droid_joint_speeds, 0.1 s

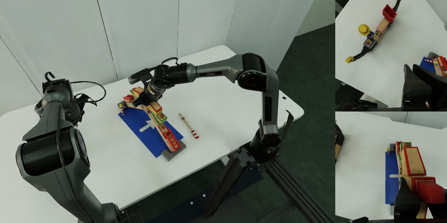R joints 52 112 -89 -25 51 51, 356 10 183, 46 10 -88, 20 -98 0, 31. L joints -5 94 -70 5 53 -46, 372 292 198, 28 5 -96, 60 -79 14, 14. Camera -179 207 804, 55 -30 -78, -48 -88 0

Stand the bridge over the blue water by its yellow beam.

[0.02, 0.02, -0.03, -0.04, 0.03, 0.02, 0.55, 0.62, 0.07, -0.09, -0.27, 0.08, 1.58, 0.98]
